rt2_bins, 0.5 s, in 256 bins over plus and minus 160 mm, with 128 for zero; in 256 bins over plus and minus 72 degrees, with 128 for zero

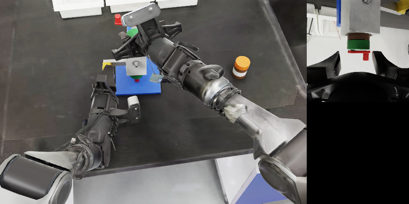R 583 14 220, 86 32 -41, -36 93 -1, 54. L 541 90 126, 97 -23 1, -1 -1 100, 20. Camera 13 50 819, 52 -7 -85, -14 -99 0

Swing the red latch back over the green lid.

0 153 150 137 135 113 140 100 128 128 128 128 128 128 206
